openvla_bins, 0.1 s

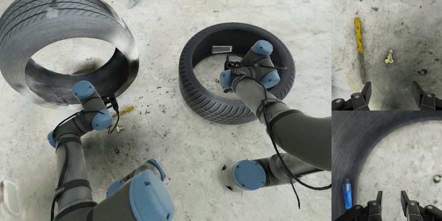R 349 -127 967, -20 43 88, 16 -87 46, 34. L -312 51 908, 2 43 90, 41 82 -39, 70. Camera 994, -9 -39 -92

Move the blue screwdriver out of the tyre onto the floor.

134 156 130 108 116 124 100 128 128 128 128 128 128 204
